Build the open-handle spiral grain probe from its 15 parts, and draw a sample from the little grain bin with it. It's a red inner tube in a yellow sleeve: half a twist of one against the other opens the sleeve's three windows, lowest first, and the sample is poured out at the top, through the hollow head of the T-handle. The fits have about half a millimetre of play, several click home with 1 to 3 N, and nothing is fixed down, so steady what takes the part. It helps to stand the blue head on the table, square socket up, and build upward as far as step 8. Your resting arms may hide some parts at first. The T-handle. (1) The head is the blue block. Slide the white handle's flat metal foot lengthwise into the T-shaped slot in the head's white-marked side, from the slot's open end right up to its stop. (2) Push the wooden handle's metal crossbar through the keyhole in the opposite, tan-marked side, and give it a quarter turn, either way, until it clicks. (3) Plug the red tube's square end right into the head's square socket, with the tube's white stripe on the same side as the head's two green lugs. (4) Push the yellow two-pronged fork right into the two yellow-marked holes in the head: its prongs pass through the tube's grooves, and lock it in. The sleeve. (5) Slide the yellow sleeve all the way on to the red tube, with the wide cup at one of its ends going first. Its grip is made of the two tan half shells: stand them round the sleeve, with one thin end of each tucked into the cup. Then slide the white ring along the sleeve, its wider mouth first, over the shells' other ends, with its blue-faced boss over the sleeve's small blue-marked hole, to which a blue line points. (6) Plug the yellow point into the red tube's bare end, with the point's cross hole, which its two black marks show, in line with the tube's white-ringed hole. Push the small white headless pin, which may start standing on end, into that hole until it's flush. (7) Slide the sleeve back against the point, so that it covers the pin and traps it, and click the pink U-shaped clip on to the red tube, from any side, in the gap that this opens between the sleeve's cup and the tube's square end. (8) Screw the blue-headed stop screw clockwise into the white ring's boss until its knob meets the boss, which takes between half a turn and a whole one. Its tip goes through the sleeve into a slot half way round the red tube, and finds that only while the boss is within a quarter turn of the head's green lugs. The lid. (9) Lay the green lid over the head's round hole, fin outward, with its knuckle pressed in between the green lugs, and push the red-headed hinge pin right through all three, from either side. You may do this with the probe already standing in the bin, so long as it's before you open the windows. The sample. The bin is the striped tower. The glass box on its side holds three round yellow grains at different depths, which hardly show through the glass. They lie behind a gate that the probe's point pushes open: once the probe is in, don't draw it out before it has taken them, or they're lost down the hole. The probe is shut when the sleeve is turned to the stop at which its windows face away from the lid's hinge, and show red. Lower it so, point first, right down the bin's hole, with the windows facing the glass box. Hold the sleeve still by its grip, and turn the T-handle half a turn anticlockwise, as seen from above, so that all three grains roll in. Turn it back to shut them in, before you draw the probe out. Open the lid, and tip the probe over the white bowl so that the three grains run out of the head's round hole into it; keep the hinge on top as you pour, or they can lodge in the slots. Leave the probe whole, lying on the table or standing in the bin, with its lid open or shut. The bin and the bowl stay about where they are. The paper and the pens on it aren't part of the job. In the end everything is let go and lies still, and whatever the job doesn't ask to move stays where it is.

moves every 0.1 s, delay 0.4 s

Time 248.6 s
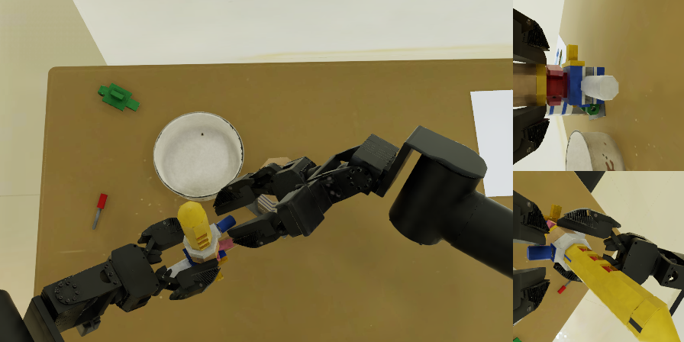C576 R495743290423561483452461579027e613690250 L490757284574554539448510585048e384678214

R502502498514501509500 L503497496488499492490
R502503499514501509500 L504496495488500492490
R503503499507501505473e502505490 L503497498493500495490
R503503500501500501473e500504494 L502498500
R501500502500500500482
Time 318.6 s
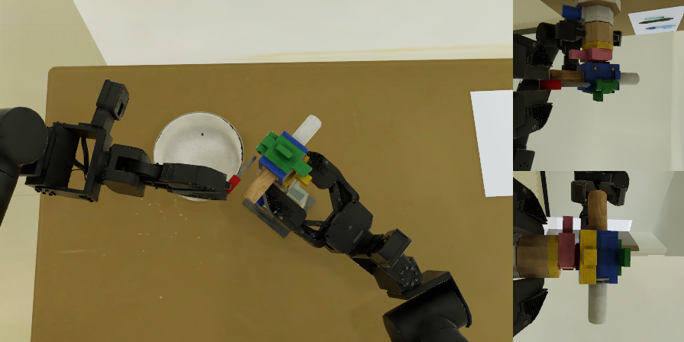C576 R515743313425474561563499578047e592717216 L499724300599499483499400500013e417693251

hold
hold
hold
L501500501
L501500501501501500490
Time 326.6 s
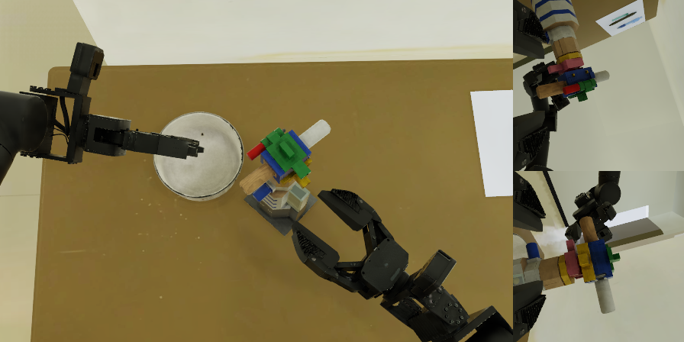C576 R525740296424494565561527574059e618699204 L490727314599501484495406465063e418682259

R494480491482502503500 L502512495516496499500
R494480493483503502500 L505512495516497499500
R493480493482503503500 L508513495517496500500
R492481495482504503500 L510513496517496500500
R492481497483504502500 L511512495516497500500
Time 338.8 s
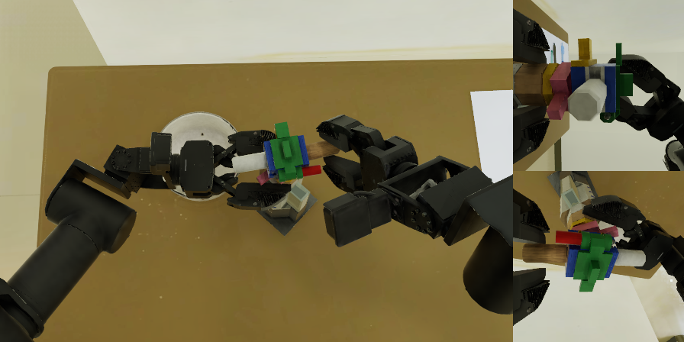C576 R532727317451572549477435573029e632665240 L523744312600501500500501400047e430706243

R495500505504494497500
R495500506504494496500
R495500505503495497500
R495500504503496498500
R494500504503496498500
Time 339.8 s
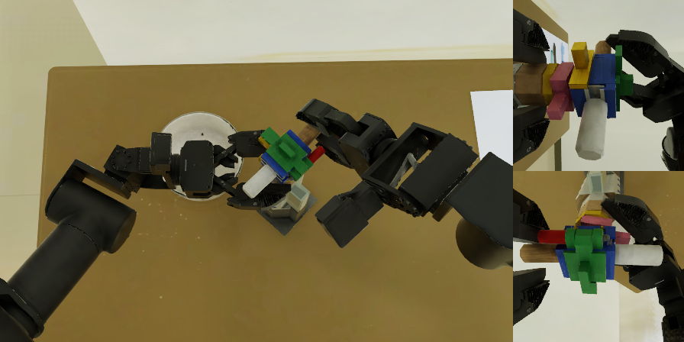C576 R527727324450572549447431549029e629667245 L523744312600501500500501400047e430706243

hold
hold
R506499494496506504500
R512499488492512508500
R514500486490513509500
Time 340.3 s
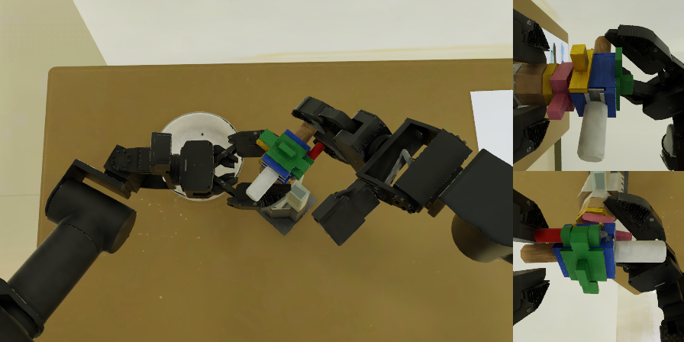C576 R526728326451572549444431546029e628668246 L523744312600501500500501400047e430706243

R510500486490513509500
R508499487491514509500
R506499486491514508500
R504500486490513508500
R503500487490513509500
R503499488491513509500
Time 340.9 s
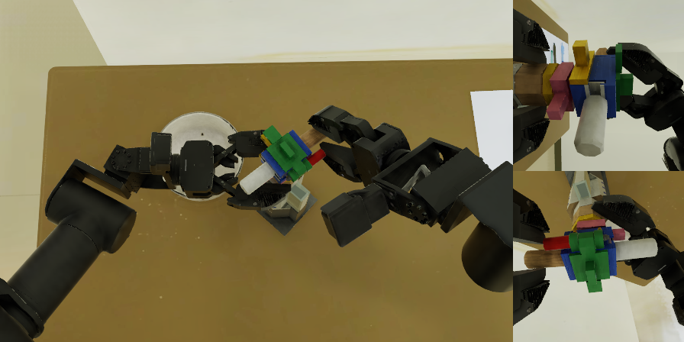C576 R531727320450572549467432566029e631665241 L523744312600501500500501400047e430706243

R502499488491513508500
R501499489490514508500
R499498490491514509500
R498498491491513509500
R498498491491513509500
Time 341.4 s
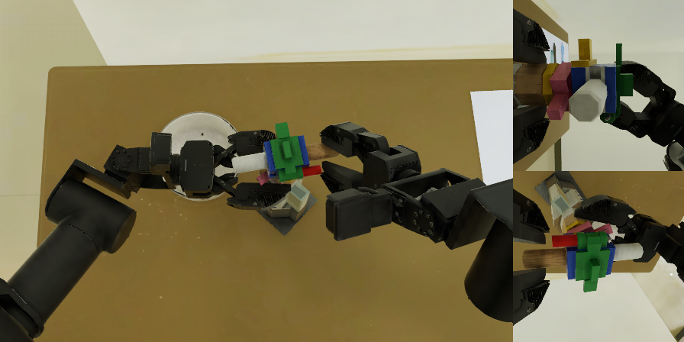C576 R532728313450572548497443582029e632664239 L523744312600501500500501400047e430706243

R497498493491513509500
R497499493491513508500e497513497
R498499494491514508500e497515497
R498499494491514509500
R498500496491514509500
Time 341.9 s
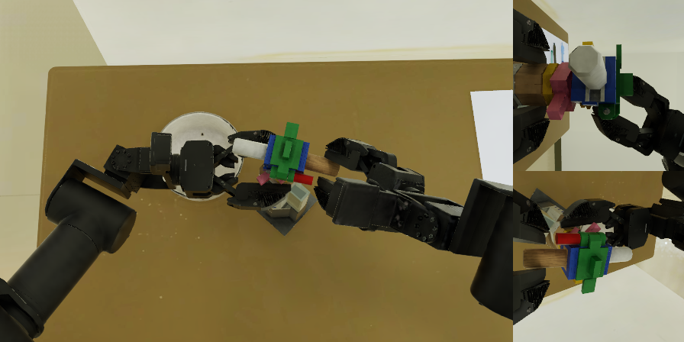C576 R532728308450572548527460588029e632666238 L523744312600501500500501400047e430706243

R497500496490514509500
R496500496490514509500
R496499496491514509500
R496500495490514509500
R496501496490514509500
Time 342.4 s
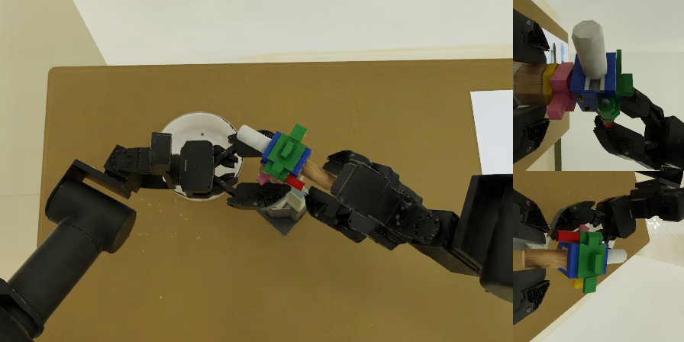C576 R530728304450572548554482582029e631671237 L523744312600501500500501400047e430706243

R496501497491514509500
R495501495490514509500
R494501495490514509500
R494501496490514509500
R494501495490514509500
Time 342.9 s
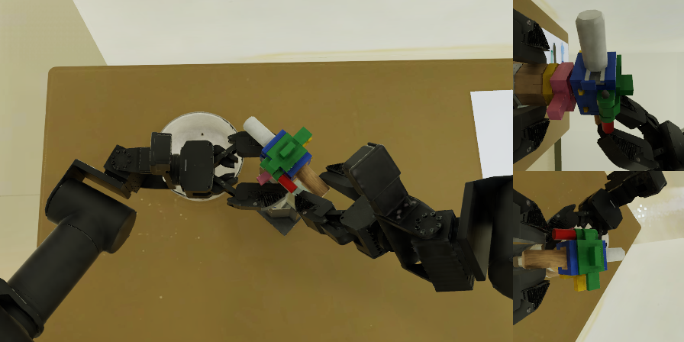C576 R527727301450572548574507566029e631674235 L523744312600501500500501400047e430706243

R493501496490514509500e495516490
R491500495490514509500e493519490
R491500495490514510500
R491500495490513510500
R491500496490513509500
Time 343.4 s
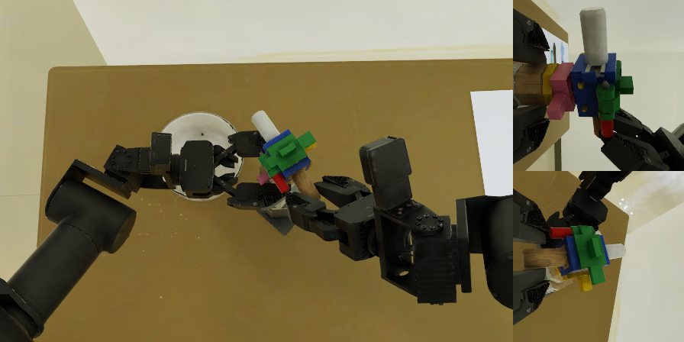C576 R524727299451572549586530542029e630679231 L523744312600501500500501400047e430706243

R489500497490514509500
R488500497490514510500
R487500496489513510500
R488501497489513509500
R487500499490514509500
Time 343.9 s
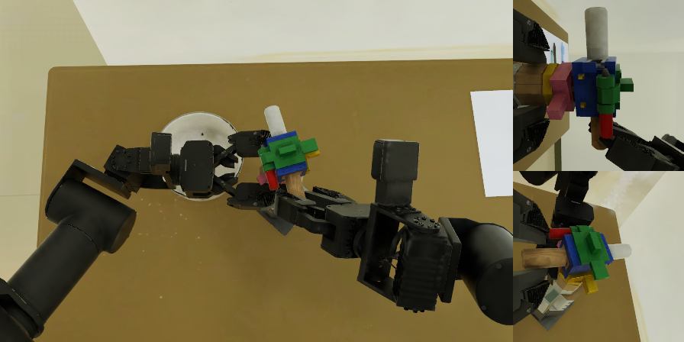C576 R520727298451572549586550512029e625688227 L523744312600501500500501400047e430706243

R486500500490514510500
R485500501490513510500
R487501503490513509500
R488501504491513508500
R490501504492511507500
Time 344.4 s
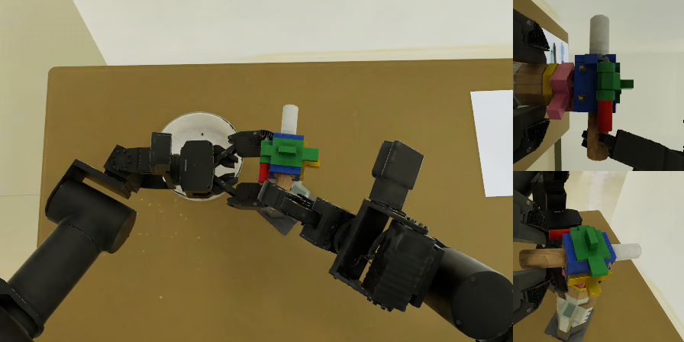C576 R514728298451572549575564481029e616700222 L523744312600501500500501400047e430706243

R492501503493508506500
R494501504495506504500
R495501505496506504500
R495501504496505504500
R496501503496504503500
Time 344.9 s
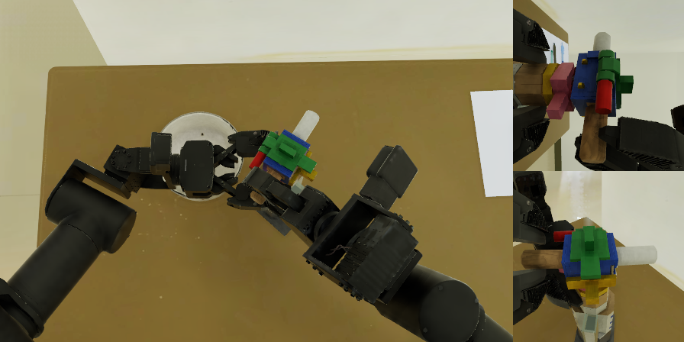C576 R508727301451572549557569456029e604711220 L523744312600501500500501400047e430706243

R497501503497504502500
R498500502499503501500e499500505
Re503498505
hold
hold
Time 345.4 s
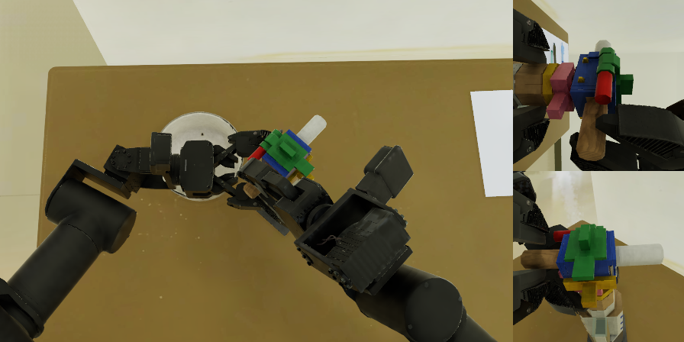C576 R506728303450572548548569447029e598714219 L523744312600501500500501400047e430706243

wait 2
R507490495501499500500
R514480489
R515475489505496499505
R512475492509493499505
R510478496512491498500
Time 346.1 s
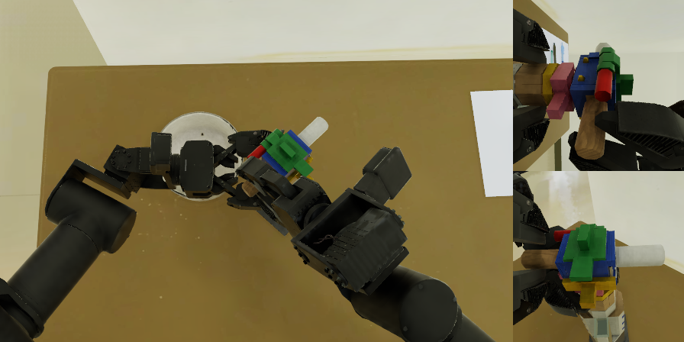C576 R506727302451572549547569446029e599713220 L523744312600501500500501400048e430706243

R509480498514490497500
R510482498515490497500e533472498
R510484498515490497500e532470495
R510488499515490496500
R510490499515491495500
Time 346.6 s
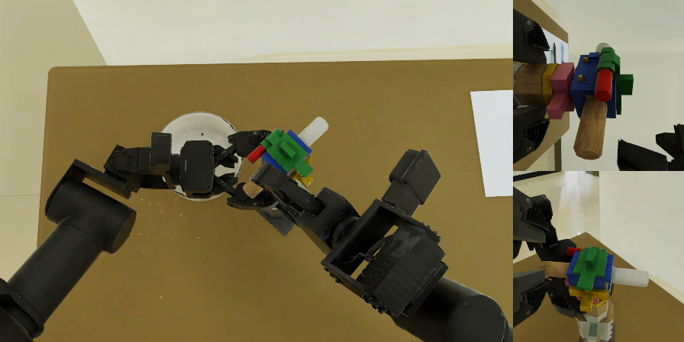C576 R511715299446566553554575462033e610706218 L523744312600501500500501400048e430706243

R511492499515492495500
R510493499515492496500
R511497500515492495500
R511499499516493495500e510483481
R511501499516494495500e505490478
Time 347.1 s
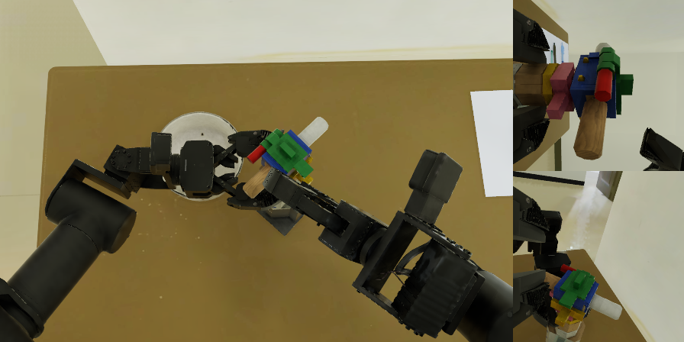C576 R516707298440553560564577495033e625691215 L523744312600501500500501400048e430706243

R510503499515494495500
R510505500515494494500
R511508501515495494500
R511510501515496495500
R511512501515497495500
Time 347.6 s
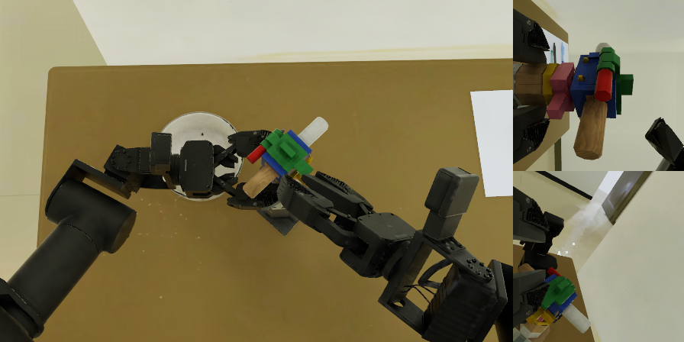C576 R520704298435539566569567527033e631681206 L523744312600501500500501400048e430706243

R511513501515497495500
R510515500514497495500
R510517501515498495500
R510518501515499495500
R509521500514499495500
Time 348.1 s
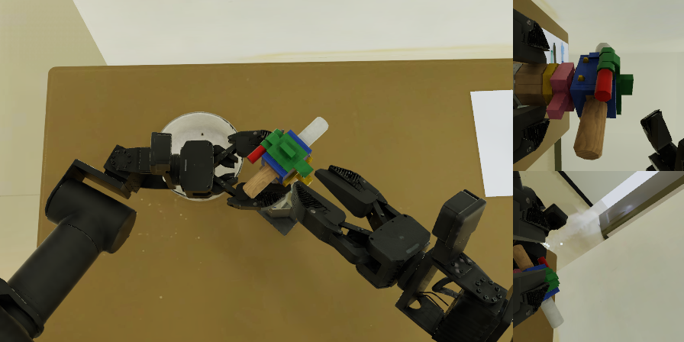C576 R524706299432524569571546553033e631679196 L523744312600501500500501400048e430706243

R508520500513499496500
R506515501508500497500e489513490
R505513501506501498500e490512492
R504510501507501498500
R504511501506500498500
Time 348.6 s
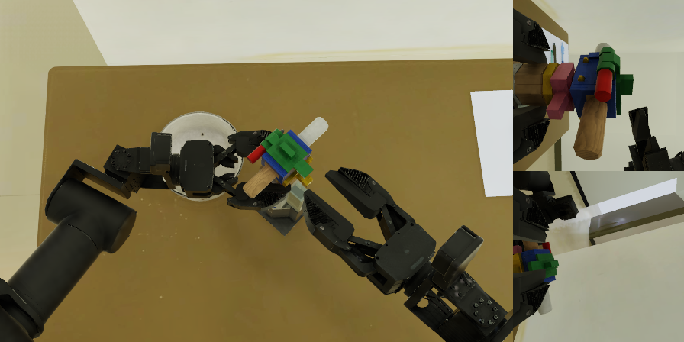C576 R528712299431510571572520567033e626683189 L523744312600501500500501400048e430706243

R503509501506500498500
R503508502504501498500
R503508501503501499500
R503507501505500499500
R503508501503500499500
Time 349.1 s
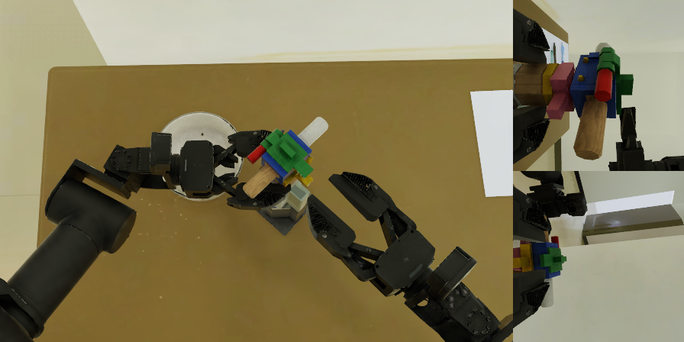C576 R530717299431504572572507569033e622688186 L523744312600501500500501400048e430706243

R502505501
R501502501
hold
hold
hold
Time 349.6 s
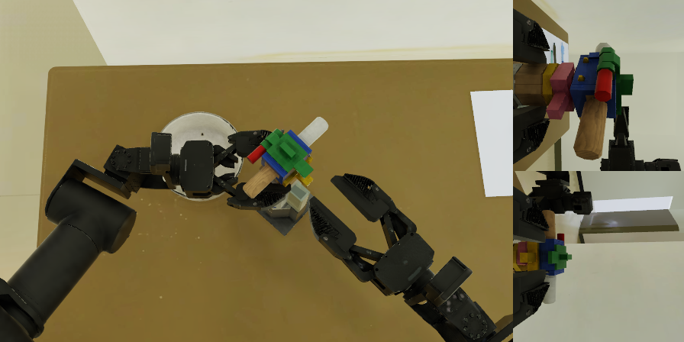C576 R531720299430501572572500570033e619691186 L523744312600501500500501400048e430706243

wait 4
R495500505
R490500510
R490500511501500501500
R492500508
R493501506
R494500506
R495500506
R495500505
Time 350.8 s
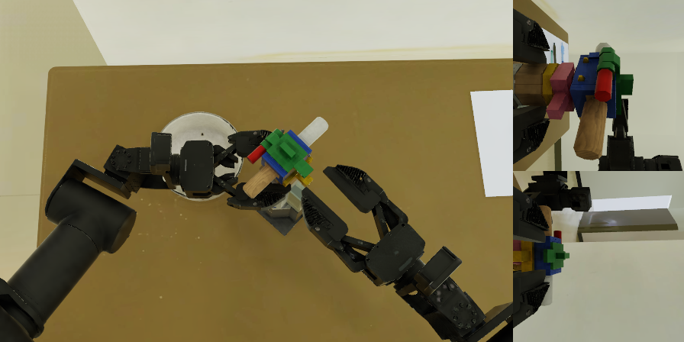C576 R528720302431500572572501569033e618695188 L523744312600501500500501400048e430706243

R496501503
R497501503
R498501503
R499500502
hold
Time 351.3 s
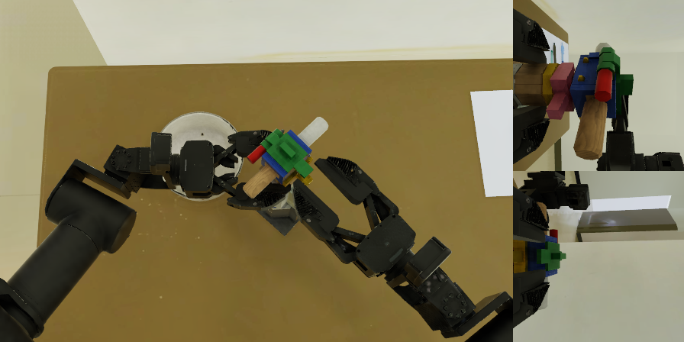C576 R525720305431499572572501569033e616698191 L523744312600501500500501400048e430706243

R500501500500500500479
R500501500500500500479
R500500500500500500484
R500499500500500500494
R500499500500500500495
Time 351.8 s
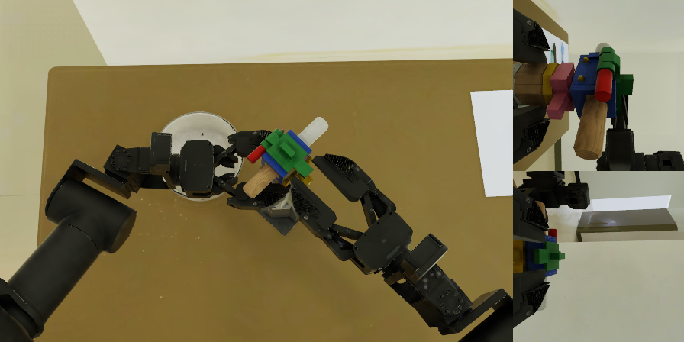C576 R524720306431499572572501569031e615699191 L523744312600501500500501400048e430706243

R499499500500500500495
R499499500500500500495
R500499500500500500505
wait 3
R498492501496500496500
R496486503491500491500
R494481504491499488500
R493478505492499489500
R491477507492499489500
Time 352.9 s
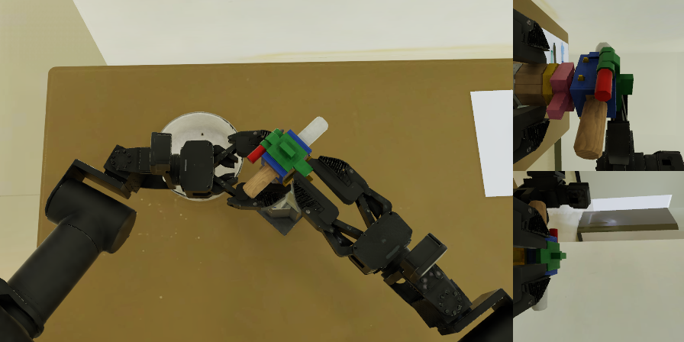C576 R524720306431502572572501569018e616698192 L523744312600501500500501400048e430706243

R490476509492499489500
R488477511493499489500
R487479512493499489500
R487482514493499490500
R487485515494498491500
